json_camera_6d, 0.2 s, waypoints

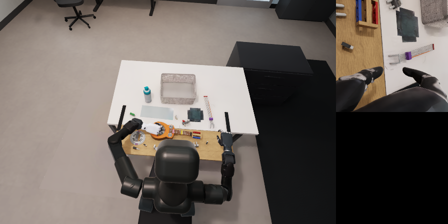R 371 163 1207, -29 -18 94, 14 -98 -15, 28, tips -17 94 167, -16 146 178, -33 104 137, -39 104 115, -53 104 115. L -78 139 1334, 27 9 96, 77 58 -27, 18, tips 42 111 147, 41 158 145, 50 116 106, 63 116 91, 86 113 82. Camera 1286, 2 -52 -86
{"right": {"position": [0.371, 0.163, 1.207], "rotation": [-0.946, -0.084, -0.312, 0.136, -0.980, -0.148], "gripper": 0.028, "thumb": [-0.017, 0.094, 0.167], "index": [-0.016, 0.146, 0.178], "middle": [-0.033, 0.104, 0.137], "ring": [-0.039, 0.104, 0.115], "little": [-0.053, 0.104, 0.115]}, "left": {"position": [-0.078, 0.139, 1.334], "rotation": [0.576, -0.813, -0.089, 0.772, 0.576, -0.269], "gripper": 0.018, "thumb": [0.042, 0.111, 0.147], "index": [0.041, 0.158, 0.145], "middle": [0.050, 0.116, 0.106], "ring": [0.063, 0.116, 0.091], "little": [0.086, 0.113, 0.082]}}

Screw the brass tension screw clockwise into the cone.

{"right": {"position": [0.371, 0.163, 1.207], "rotation": [-0.946, -0.084, -0.312, 0.136, -0.980, -0.148], "gripper": 0.033, "thumb": [-0.016, 0.094, 0.167], "index": [-0.016, 0.145, 0.178], "middle": [-0.033, 0.104, 0.137], "ring": [-0.039, 0.104, 0.115], "little": [-0.053, 0.104, 0.115]}, "left": {"position": [-0.079, 0.139, 1.335], "rotation": [0.579, -0.811, -0.085, 0.772, 0.579, -0.263], "gripper": 0.045, "thumb": [0.042, 0.105, 0.149], "index": [0.042, 0.167, 0.146], "middle": [0.050, 0.116, 0.106], "ring": [0.063, 0.116, 0.091], "little": [0.086, 0.113, 0.082]}}
